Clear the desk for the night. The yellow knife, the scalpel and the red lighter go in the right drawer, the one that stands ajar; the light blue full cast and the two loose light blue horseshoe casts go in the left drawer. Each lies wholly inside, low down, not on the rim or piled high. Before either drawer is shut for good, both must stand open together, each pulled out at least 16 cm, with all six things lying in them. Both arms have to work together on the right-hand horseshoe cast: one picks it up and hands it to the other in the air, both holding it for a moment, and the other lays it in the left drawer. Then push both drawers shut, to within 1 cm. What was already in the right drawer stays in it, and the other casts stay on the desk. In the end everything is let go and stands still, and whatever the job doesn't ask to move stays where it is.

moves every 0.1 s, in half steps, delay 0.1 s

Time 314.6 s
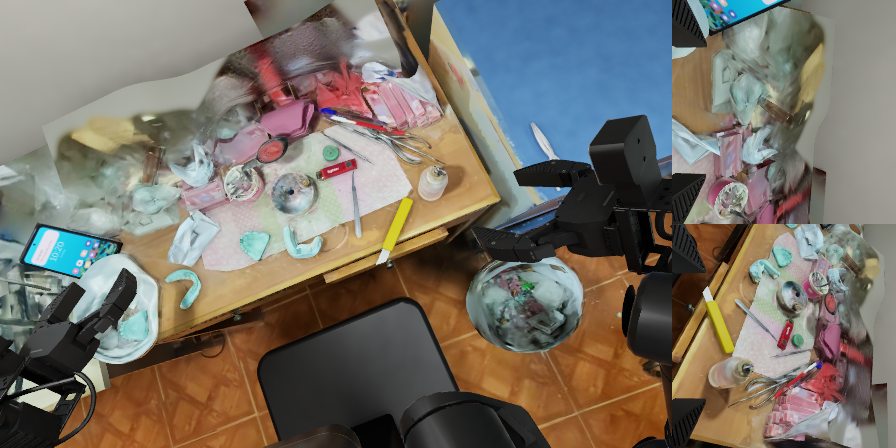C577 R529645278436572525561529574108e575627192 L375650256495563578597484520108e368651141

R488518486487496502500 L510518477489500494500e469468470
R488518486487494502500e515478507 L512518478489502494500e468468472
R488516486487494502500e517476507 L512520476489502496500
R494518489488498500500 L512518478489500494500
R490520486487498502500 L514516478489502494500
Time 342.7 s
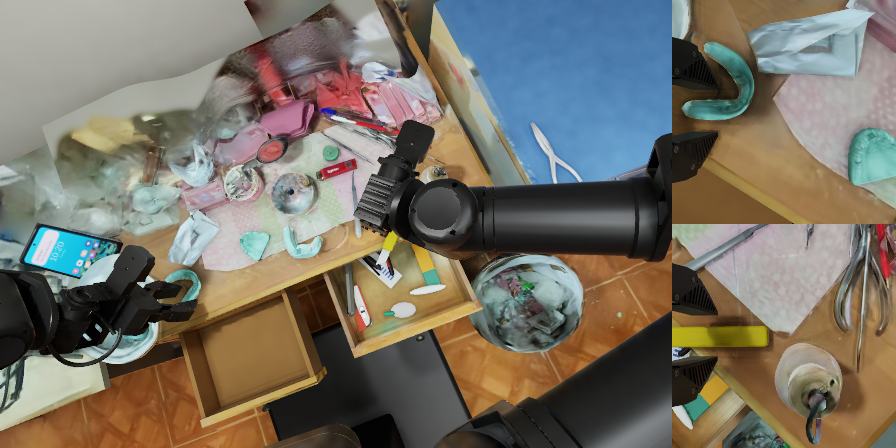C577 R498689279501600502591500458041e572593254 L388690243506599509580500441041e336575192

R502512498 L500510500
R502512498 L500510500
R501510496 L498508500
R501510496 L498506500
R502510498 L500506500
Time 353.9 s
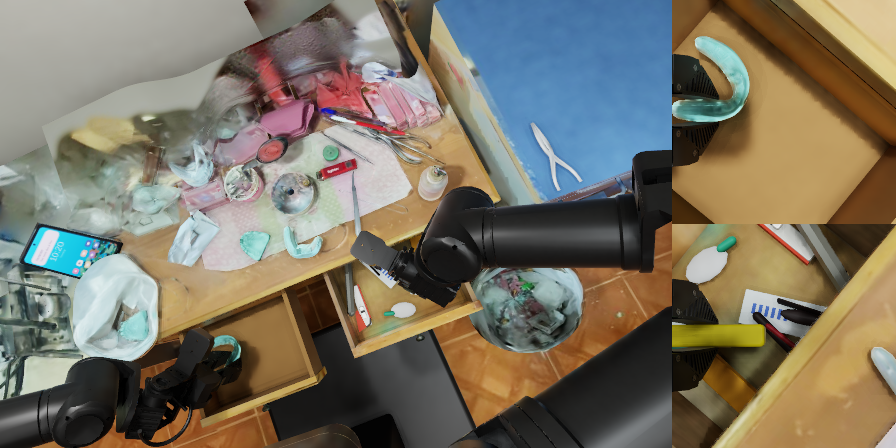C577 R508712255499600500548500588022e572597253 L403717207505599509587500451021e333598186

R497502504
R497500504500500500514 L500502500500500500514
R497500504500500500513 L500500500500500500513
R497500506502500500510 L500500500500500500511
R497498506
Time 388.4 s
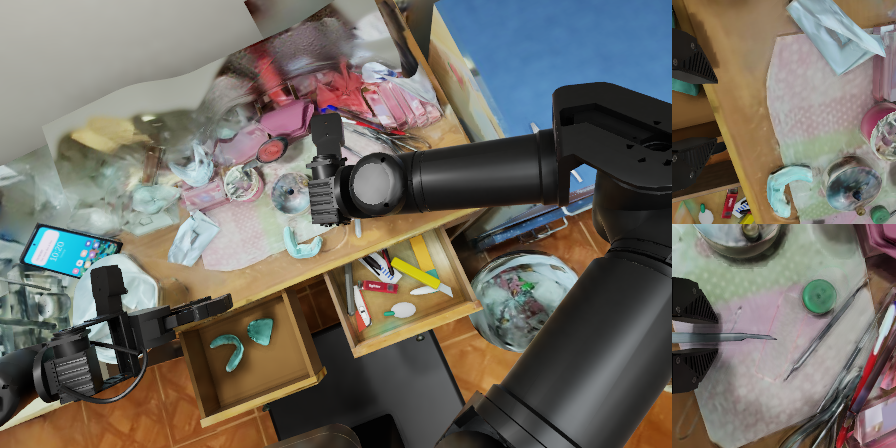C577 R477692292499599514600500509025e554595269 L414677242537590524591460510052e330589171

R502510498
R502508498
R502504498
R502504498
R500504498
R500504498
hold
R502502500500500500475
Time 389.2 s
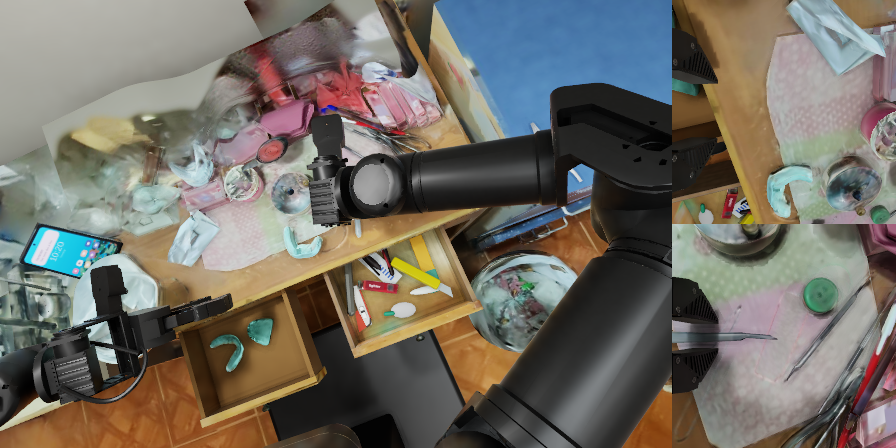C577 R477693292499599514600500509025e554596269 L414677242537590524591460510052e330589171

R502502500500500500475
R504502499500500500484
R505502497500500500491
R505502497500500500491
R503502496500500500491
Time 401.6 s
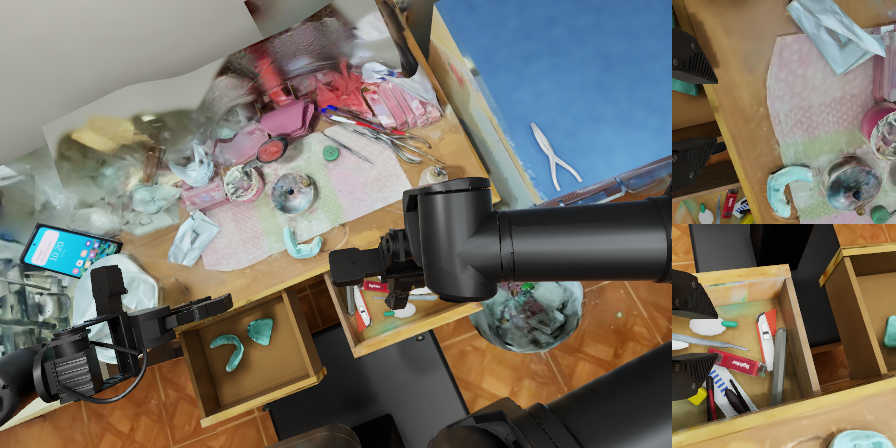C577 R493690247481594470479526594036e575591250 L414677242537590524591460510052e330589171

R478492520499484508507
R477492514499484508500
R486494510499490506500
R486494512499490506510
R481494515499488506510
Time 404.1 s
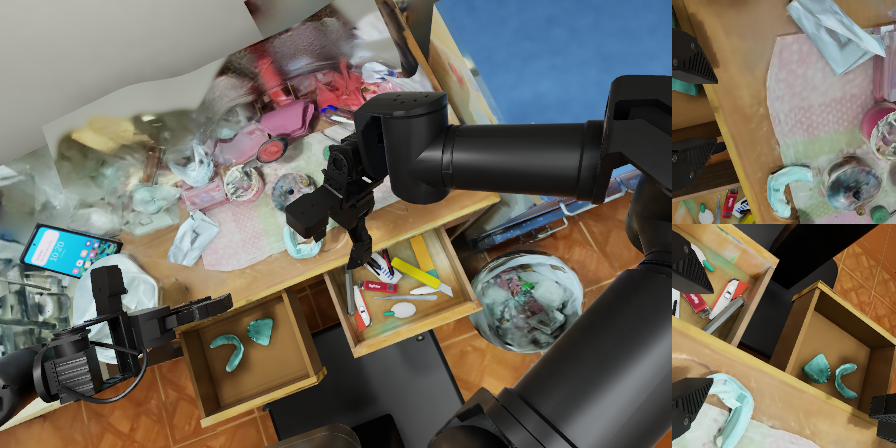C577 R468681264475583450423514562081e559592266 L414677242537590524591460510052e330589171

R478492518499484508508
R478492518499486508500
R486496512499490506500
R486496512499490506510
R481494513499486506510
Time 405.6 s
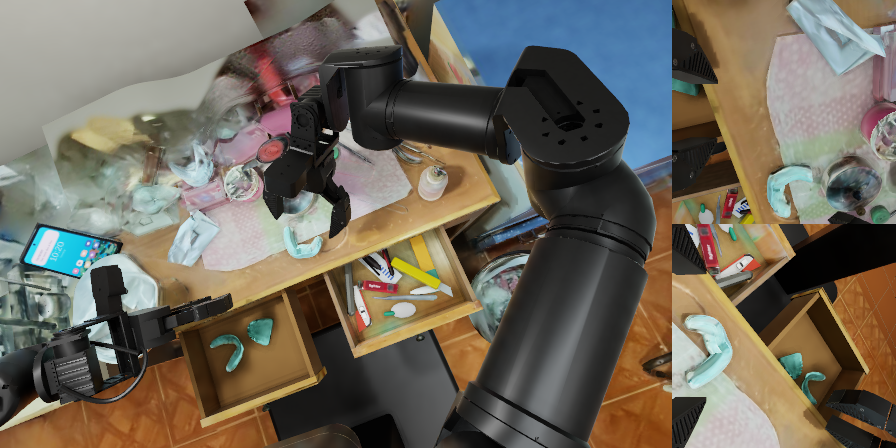C577 R454678274479577440406501534106e539597276 L414677242537590524591460510052e330589171

R495510505
R495512503
R495510503
R495510503500498500500
R495508503
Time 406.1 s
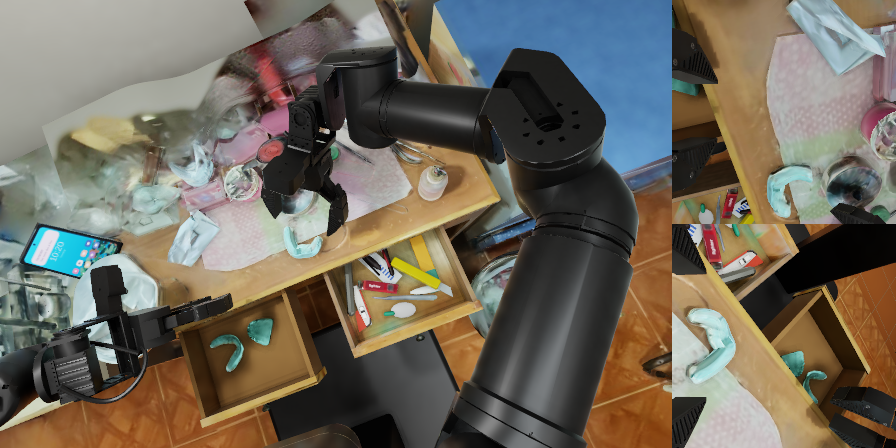C577 R453680275479577439406501533106e537599277 L414677242537590524591460510052e330589171

R496508501
R498508502
R498506502
R498506502500498502500
R498506502
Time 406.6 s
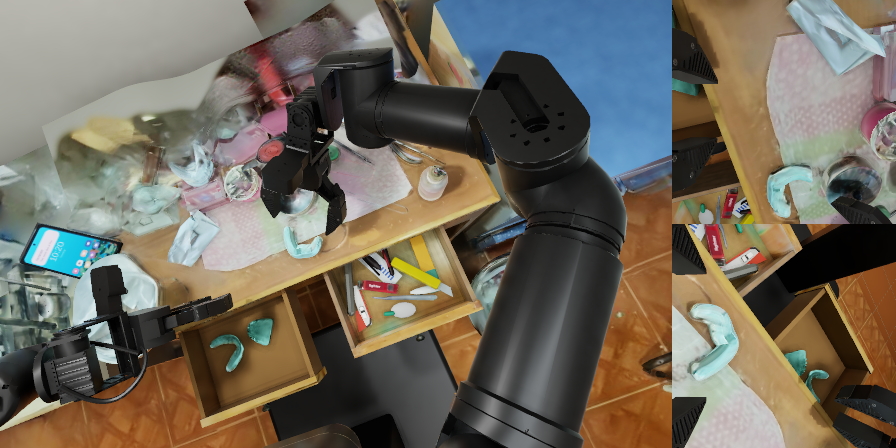C577 R452682275479577439405500533106e535600277 L414677242537590524591460510052e330589171

R500506502
R500504502
R498504502
R498504500
R498504500
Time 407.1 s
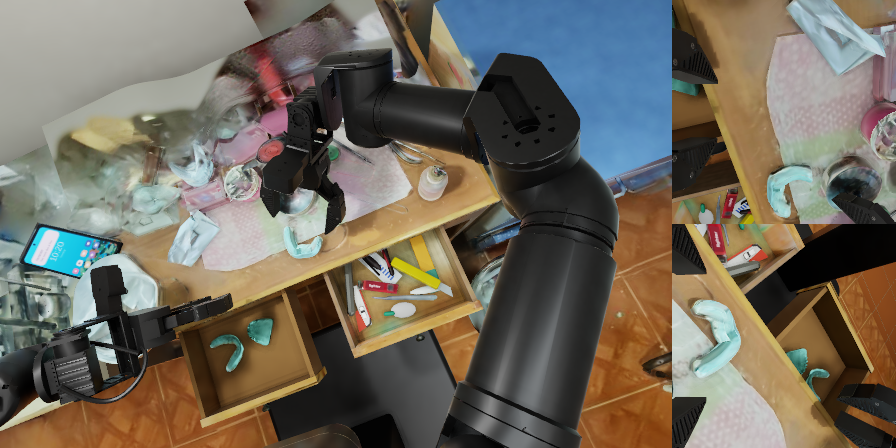C577 R451683276479576439405500532106e533601277 L414677242537590524591460510052e330589171

R500504502
R500506502
R498506502
R498504502
R498504502
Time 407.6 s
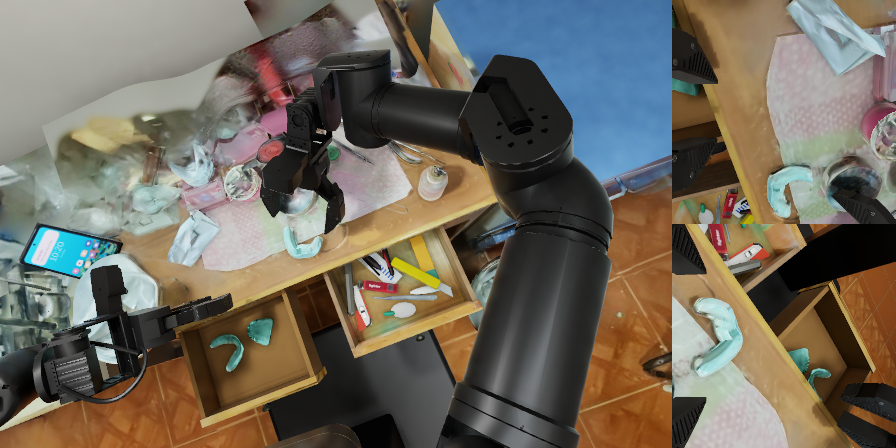C577 R451684276479576439405500532106e533602277 L414677242537590524591460510052e330589171

hold
hold
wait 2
R499506494500498500500
R496514487
R495516485500498500500
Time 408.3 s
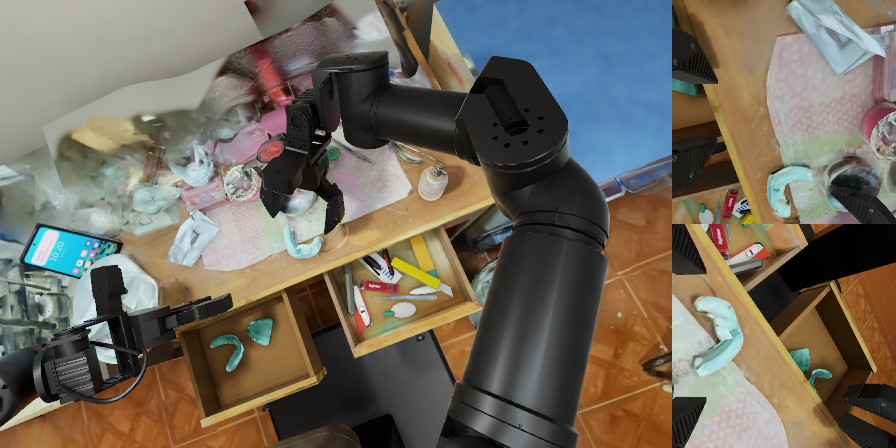C577 R450685276479577439405500532106e532603277 L414677242537590524591460510052e330589171

R497516485
R499516486
R499516486500498500500
R498514487
R498510487
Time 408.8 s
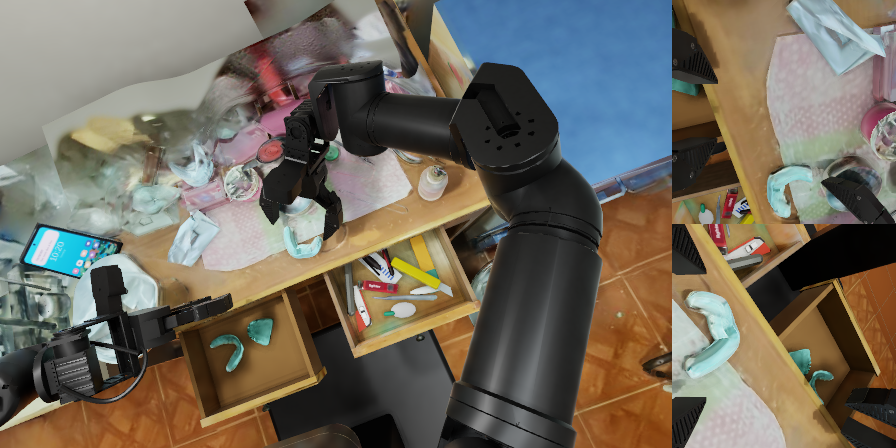C577 R449689273480577439405499531106e531604277 L414677242537590524591460510052e330589171

R500510488
R500510490498498498500
R499510492
R499510494
R501510494
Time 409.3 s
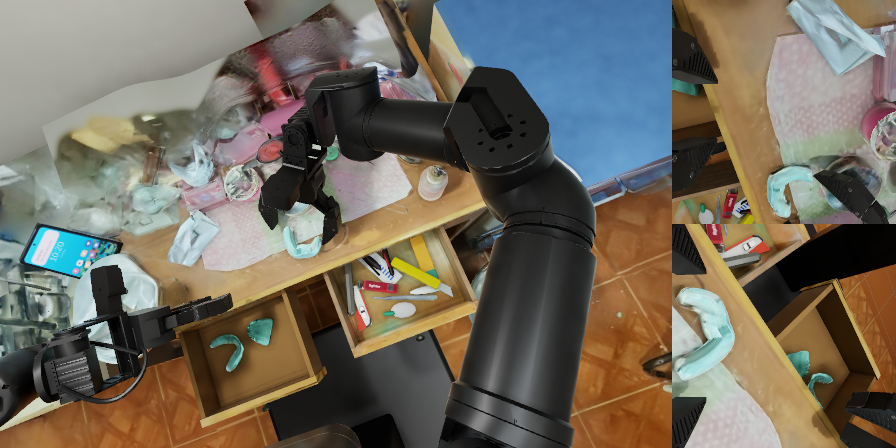C577 R448691271481576438404500529106e530605277 L414677242537590524591460510052e330589171

R501508494
R501506494
R501506494500498500500
R501508494
R501508494
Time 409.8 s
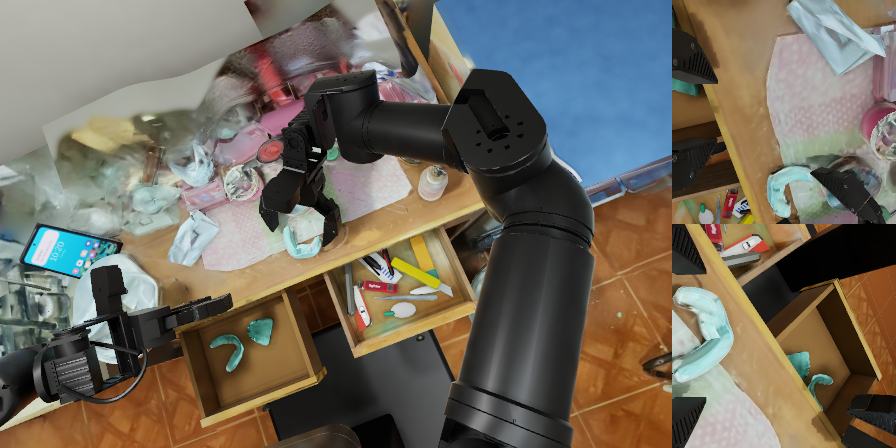C577 R448692270481577438404499529106e530605277 L414677242537590524591460510052e330589171

R501506496
R501506496
R501506494
R501506494
R501504496
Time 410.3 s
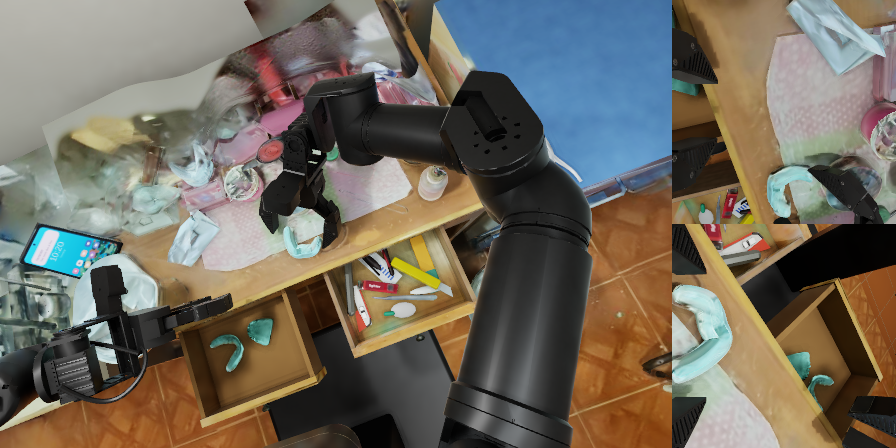C577 R448693269481577439404499529106e529606277 L414677242537590524591460510052e330589171

R501506496
R501506494
R501508494
R501506496
R503504496
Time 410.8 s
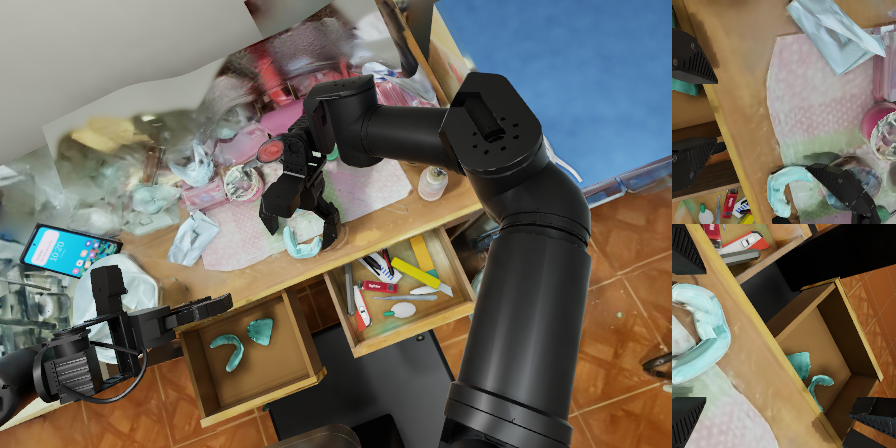C577 R448693269481576438404499529106e529606277 L414677242537590524591460510052e330589171

R502502498500500500460
R502502498500500500460
R502502498500500500465
R502502498500500500480
R502502498500500498483
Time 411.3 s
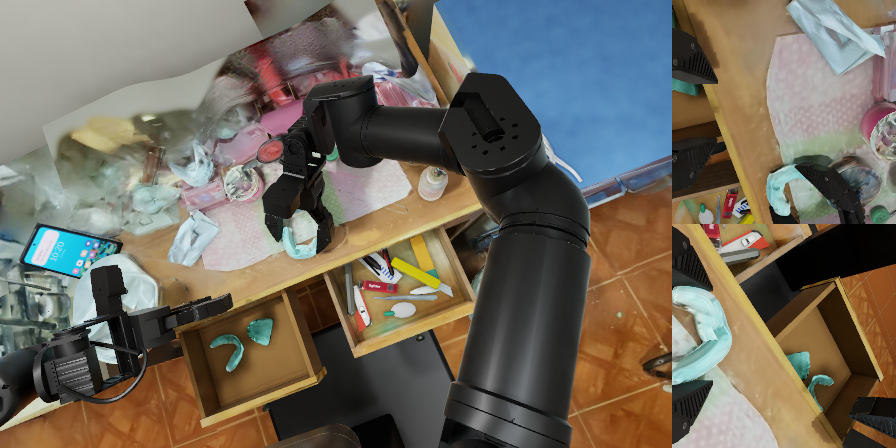C577 R447693269481577439404499529083e529606277 L414677242537590524591460510052e330589171

R502502498500500498483
R502502498500498500483
hold
hold
hold
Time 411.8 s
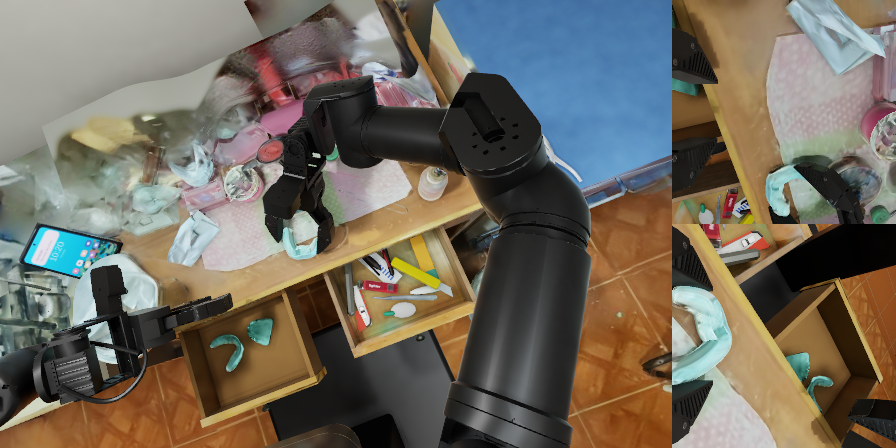C577 R448693268481577439404499528083e530606277 L414677242537590524591460510052e330589171

hold
R502490500500508498490 L509500506498496500500
R502478500503516496490 L519498509498492500500
R500466500505518497490 L527496509498492500500
R494462501504516501490 L525496507498494500500
R494470499504518501490 L525496509500494500500
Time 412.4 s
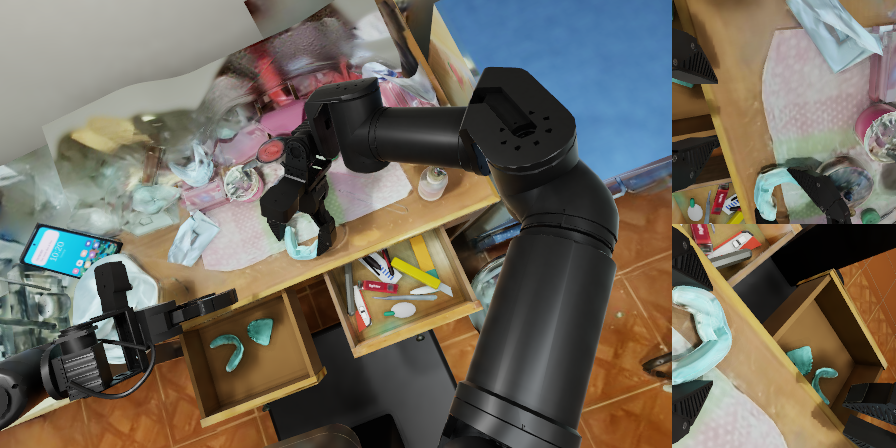C577 R448690268477579443408502539083e536602276 L417677245535590526590460516052e330588176

R496478497504520499490 L527498509498492500500
R497478495504520499490 L531498508498492500500
R494482497504514501490 L523498506
R496484497504514501490 L524496504498496500500
R494486497504520499490 L525496509498492502500
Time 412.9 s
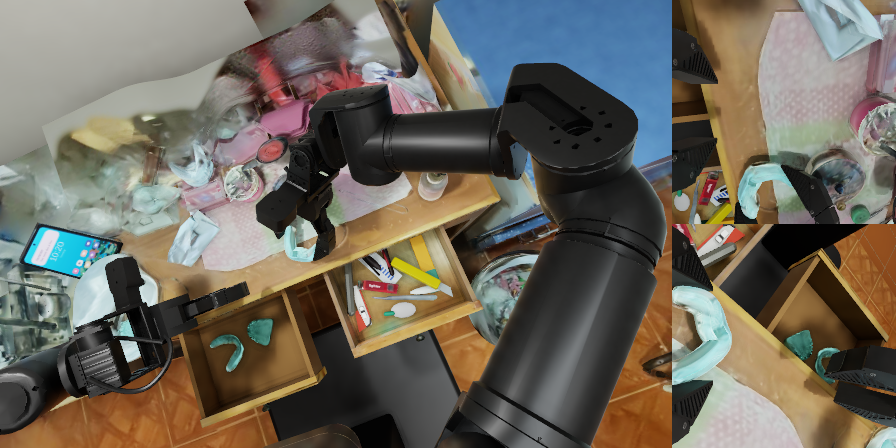C577 R449688267471581450416503554083e544597274 L422676248533590527589461523052e332589183

R497484495504520499490 L531496510498492502500
R497484493504514501490 L524498504
R497486495504514499490 L523496506500494500500
R495488495504518499490 L525496511498490500500
R495486495504520499490 L531496508498492500500
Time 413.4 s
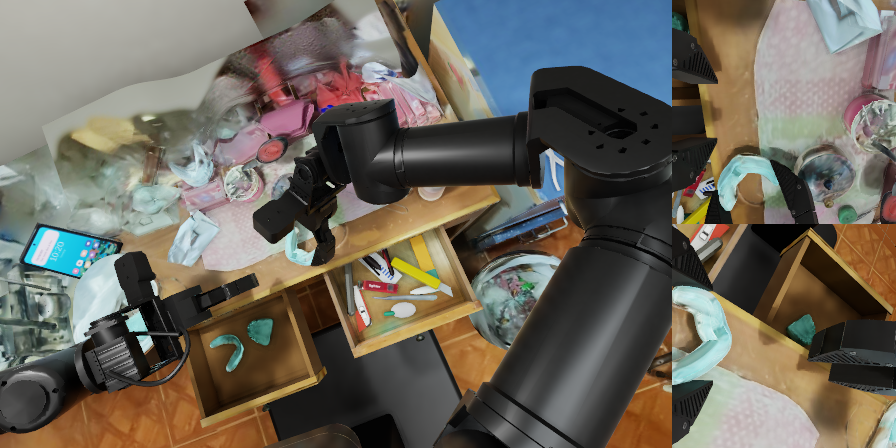C577 R449686266466584458426503567083e549595272 L428675251530591529587462531052e335589192

R497488495504514501490 L523498506
R494486497504514501490 L524498502498496500500
R494488497504518499490 L523498508498494500500
R494486497506518499490 L527496509498494500500
R494486497504514501490 L523498506498494500500
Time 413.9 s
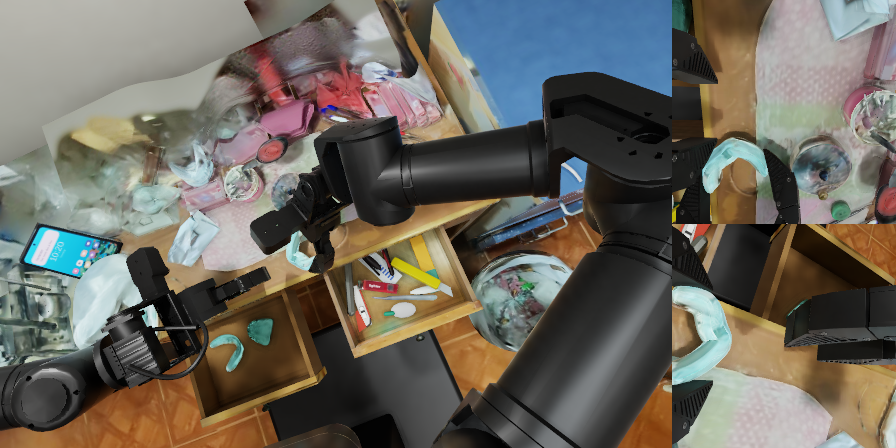C577 R450686264463587467438503578083e552594270 L434674253528591529585462537052e339591200

R494486499504514501490 L521498506
R494486501504514501490 L520500504500498500500
R492486499504510501490 L517498507
R492488501504510501490 L517498505498498500500
R492488499504510501490 L513500506
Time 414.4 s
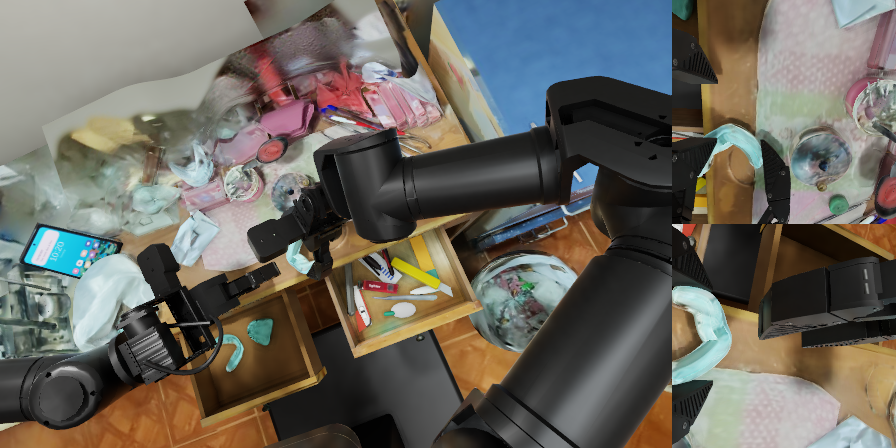C577 R450686263461588473447503585083e554593270 L438674255527592530584463539052e342592206

R494488499504508501490 L513500506500498500500
R494488501502506502490 L509500504
R493488503502506502490 L510500502
R495490503504508501490 L509500504
R494490501504506501490 L509502504
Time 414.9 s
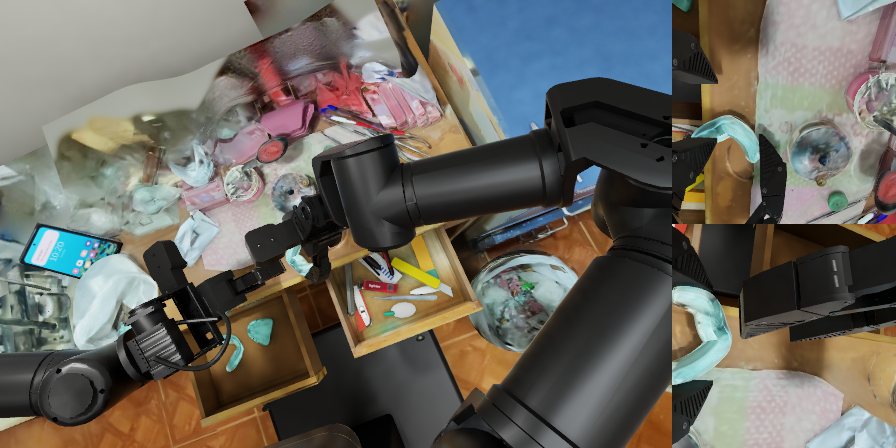C577 R450685263460589477453502588083e554593270 L441673256527592530584462540052e345593209

R494490499502504502490 L508502503
R494490501502504502490 L506502501
R494492501502506502490 L506500501
R494492501 L506500501
R494492501502504500490 L506500503
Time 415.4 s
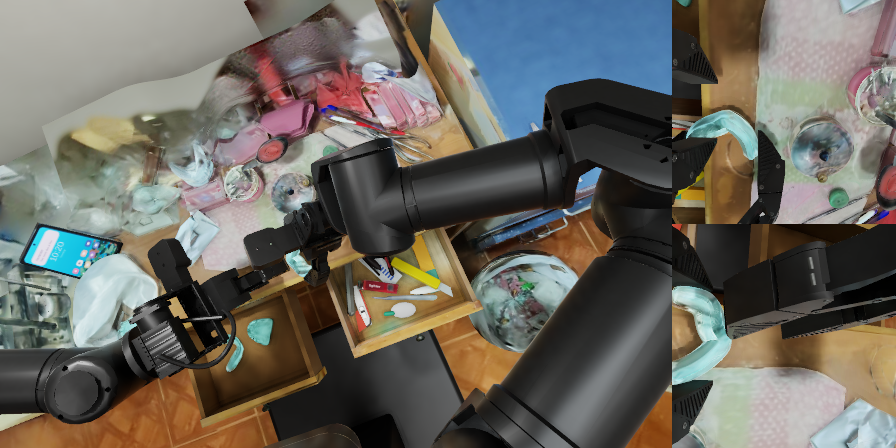C577 R450685262460589479456501590083e554593270 L442673257527592530584462540052e346594210

R493492503 L506502503
R492490501502502502490 L506502503
R494490501502504502490 L506500501
R494490501 L506500501
R496494501502504500490 L506500501
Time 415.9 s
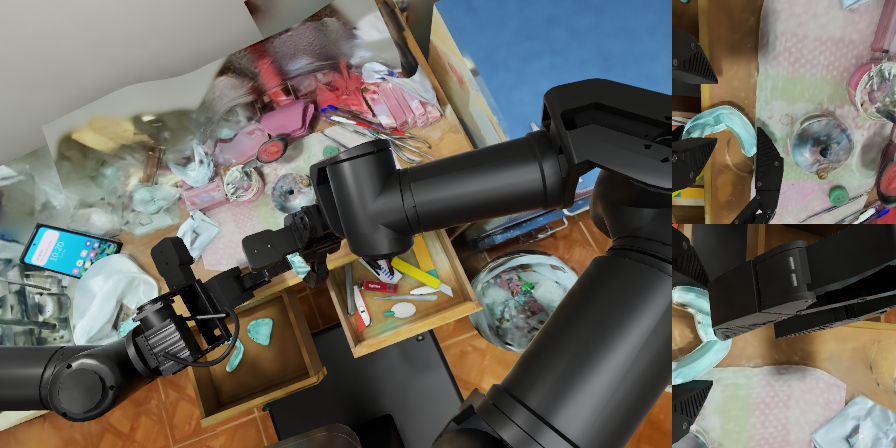C577 R449684262460589481459501591083e554593270 L443673257527592530584462540052e347594212

R498496502502506500490 L506502501
R498496498 L506502503
R500500498500504500490 L506502503
R502500500 L504500501
hold
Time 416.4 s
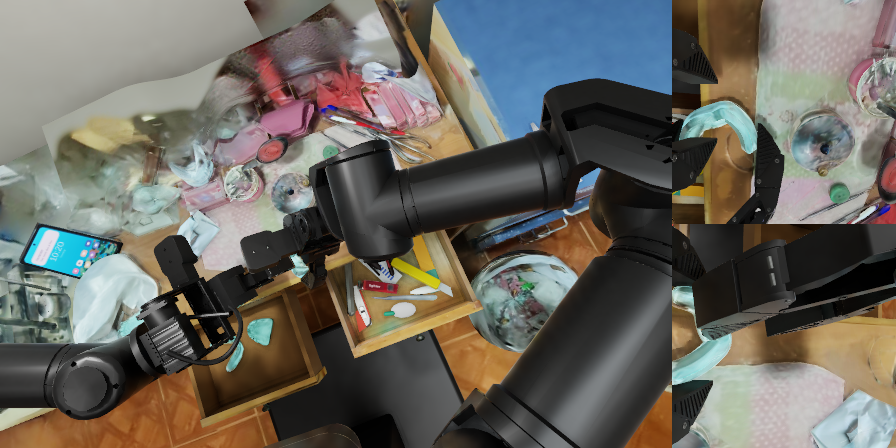C577 R449684262459590483461500592083e554593270 L444674258527592530584462540052e348594213

hold
hold
hold
hold
hold
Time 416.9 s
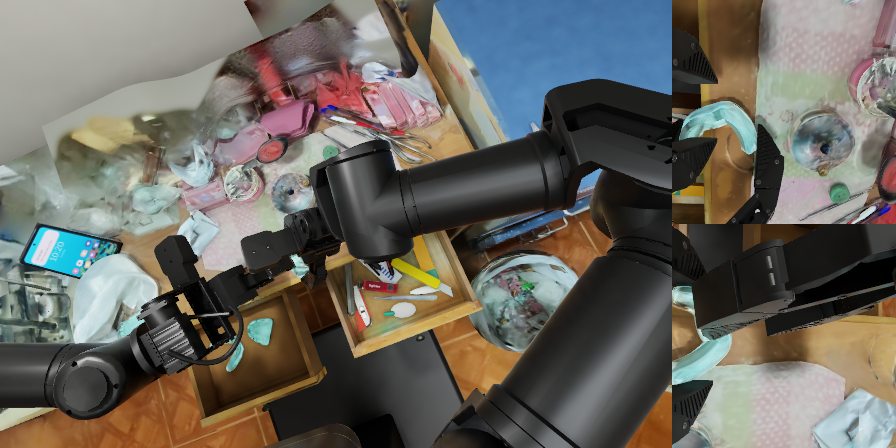C577 R449683262459590483462500593083e554593270 L444674258527592530584463540052e349595214

hold
L508516503500496500500
L515530507
L514534502498498502500
L508522503
L505516507
L503518507
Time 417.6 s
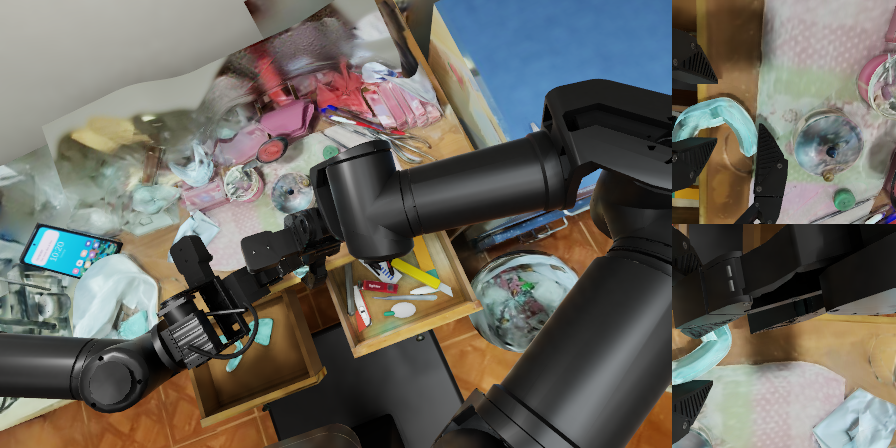C577 R449683262459590483462500593083e554593270 L447679259526592530583463542052e352598217

L503518507
L501516504
L503514507
L503512505
L502510502
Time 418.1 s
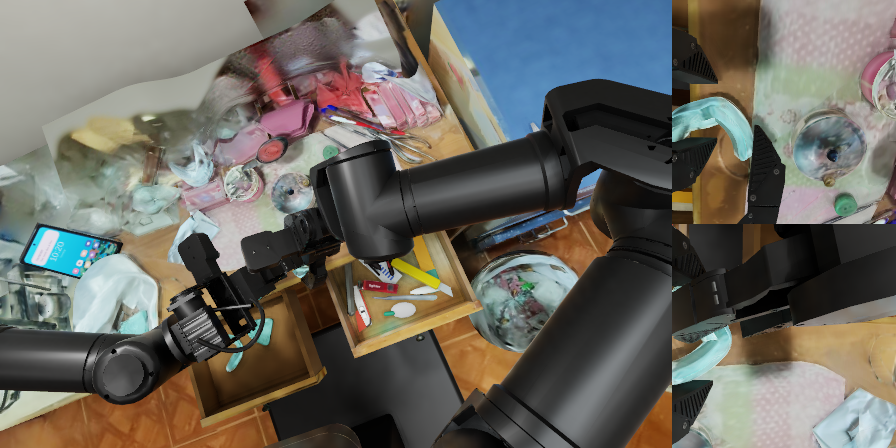C577 R449683262459590483462500593083e554593270 L448683260525592530583463542052e354600218

L502510502
L500506502502500502460
L500502502502500500460
L500502500500500500460
L496502499498498500469
